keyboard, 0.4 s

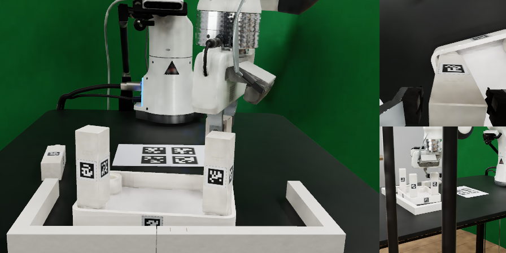R 53 154 640, 0 100 1, -32 1 -95, 46. Camera 276, 1 24 97, 100 -3 0

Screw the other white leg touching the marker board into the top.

> a2 w1 q22 z22
